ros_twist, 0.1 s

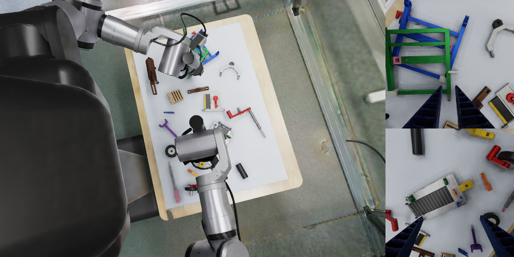R 272 7 110, 12 -6 -99, -94 -32 -9, 101. L 313 349 61, 30 24 -92, 66 -75 2, 24. Camera 211 -50 995, 4 16 -99, 97 -24 0

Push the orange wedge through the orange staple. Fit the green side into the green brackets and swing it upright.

right_twist: {linear: {x: -0.025, y: -0.006, z: -0.007}, angular: {x: -0.13, y: -0.07, z: 1.03}}
right_gripper: {position: 0.101}
left_twist: {linear: {x: 0.000, y: 0.000, z: 0.000}, angular: {x: 0.00, y: 0.00, z: 0.00}}
left_gripper: {position: 0.025}
